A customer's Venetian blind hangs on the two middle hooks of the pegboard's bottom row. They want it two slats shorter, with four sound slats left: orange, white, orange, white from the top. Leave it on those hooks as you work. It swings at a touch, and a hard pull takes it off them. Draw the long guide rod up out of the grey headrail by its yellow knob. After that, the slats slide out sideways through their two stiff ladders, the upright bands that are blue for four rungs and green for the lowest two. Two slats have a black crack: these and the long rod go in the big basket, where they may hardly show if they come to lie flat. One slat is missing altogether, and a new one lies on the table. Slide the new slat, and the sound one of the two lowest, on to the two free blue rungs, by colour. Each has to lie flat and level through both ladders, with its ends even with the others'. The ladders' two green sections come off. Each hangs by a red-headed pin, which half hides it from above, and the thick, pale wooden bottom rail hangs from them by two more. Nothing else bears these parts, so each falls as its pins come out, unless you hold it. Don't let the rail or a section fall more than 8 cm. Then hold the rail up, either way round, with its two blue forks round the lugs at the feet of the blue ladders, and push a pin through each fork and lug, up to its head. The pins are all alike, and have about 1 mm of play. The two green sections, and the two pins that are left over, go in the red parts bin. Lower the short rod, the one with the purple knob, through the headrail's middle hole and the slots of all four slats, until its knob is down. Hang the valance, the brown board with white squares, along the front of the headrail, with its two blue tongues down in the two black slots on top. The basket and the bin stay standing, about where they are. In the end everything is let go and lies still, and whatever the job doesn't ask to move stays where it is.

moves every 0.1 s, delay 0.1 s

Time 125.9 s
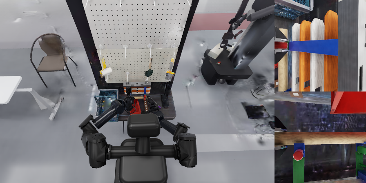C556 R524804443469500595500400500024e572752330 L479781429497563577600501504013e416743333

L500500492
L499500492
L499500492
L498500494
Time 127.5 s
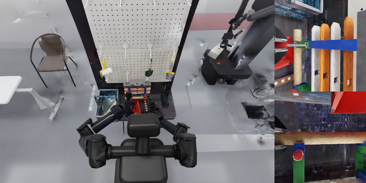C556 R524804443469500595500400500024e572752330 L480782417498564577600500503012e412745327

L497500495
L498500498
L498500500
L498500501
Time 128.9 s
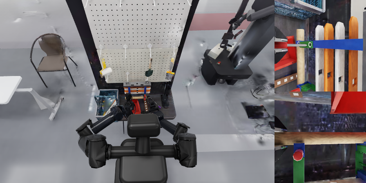C556 R524804443469500595500400500024e572752330 L481787416500566575600500499012e412746326

L506528499495504500490
L509532499495506500490
L509537499494507501490
L507525499496504500490
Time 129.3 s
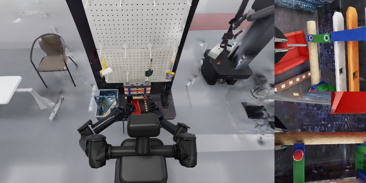C556 R524804443469500595500400500024e572752330 L483800415506571570600500492012e414747327

L507524502497503500490
L510530504496504500490
L510535504495504501490
L507520504497503501490
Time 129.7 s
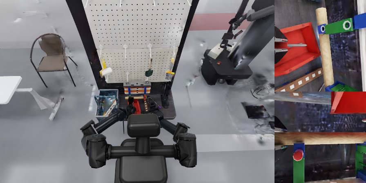C556 R524804443469500595500400500024e572752330 L486812417509575566599500487012e418748328

L507516507e516506502
L509516510e519506503
L510519507
L508515506499499500490
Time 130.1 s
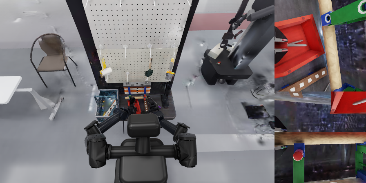C556 R524804443469500595500400500024e572752330 L488819419509576565599500486012e424750330

L506510507
L506505504
L504505503
L505505504
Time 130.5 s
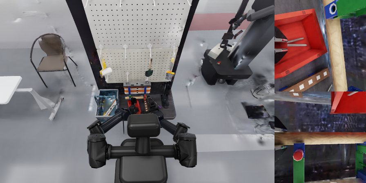C556 R524804443469500595500400500024e572752330 L490822421508576565599501487012e428750331

L505506504
L505505504
L504505504
L504505504
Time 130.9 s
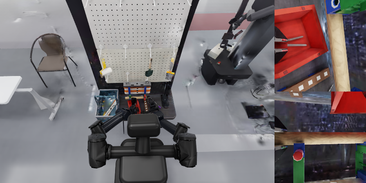C556 R524804443469500595500400500024e572752330 L490824423508576565599501487012e430750332

L504502502500500501514
L503500501500500501511
L502499501500500500509
hold
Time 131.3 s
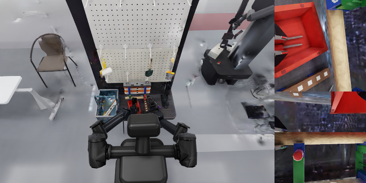C556 R524804443469500595500400500024e572752330 L491825423507576565599501487022e432750333

hold
hold
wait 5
L495485491500501499500
L489470483
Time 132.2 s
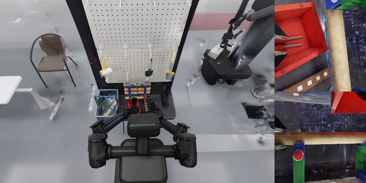C556 R524804443469500595500400500024e572752330 L492823422509576564599500486022e429750332

L480456483503499499500
L478450483505497499500
L479445492508492499507
L480444501510488500507
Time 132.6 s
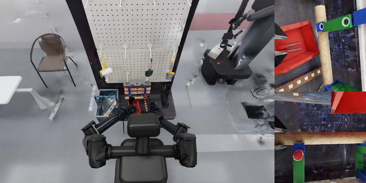C556 R524804443469500595500400500024e572752330 L484803416505571570600501492024e418749327

L489463509507492499507
L495484513504497499500e504503499
L495494513502498500500e507503501
L497496510501497500500
